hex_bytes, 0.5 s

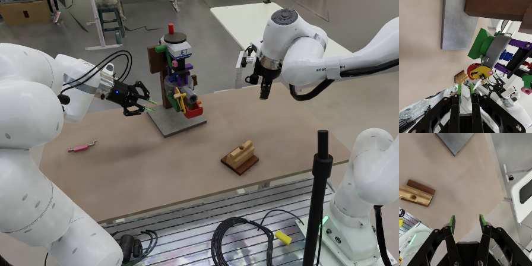R 244 600 918, 3 93 37, 25 -37 90, 67. L -175 624 853, 78 59 20, 39 -72 58, 25. Camera 834, 0 66 75, 100 0 0

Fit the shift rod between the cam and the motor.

7EE8077FF7F07F78153BC93366071CA1F6FBBCDA39
